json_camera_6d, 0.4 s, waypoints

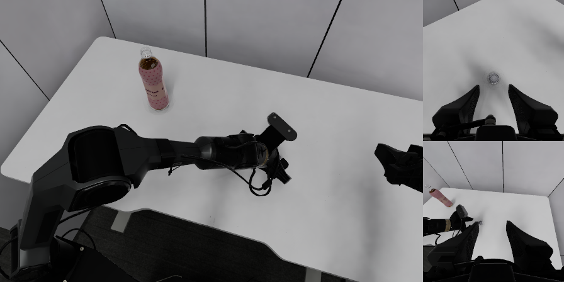R 320 18 458, -11 -42 90, 99 5 14, 55. L 156 42 706, 45 10 89, 61 69 -39, 58. Camera 696, 0 -50 -86
{"right": {"position": [0.320, 0.018, 0.458], "rotation": [0.101, -0.906, -0.411, 0.989, 0.046, 0.142], "gripper": 0.055}, "left": {"position": [0.156, 0.042, 0.706], "rotation": [0.650, -0.718, -0.248, 0.614, 0.689, -0.386], "gripper": 0.058}}

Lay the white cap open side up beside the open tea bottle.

{"right": {"position": [0.320, 0.019, 0.458], "rotation": [0.101, -0.906, -0.411, 0.989, 0.046, 0.142], "gripper": 0.055}, "left": {"position": [0.181, 0.042, 0.757], "rotation": [0.648, -0.720, -0.249, 0.614, 0.687, -0.387], "gripper": 0.057}}
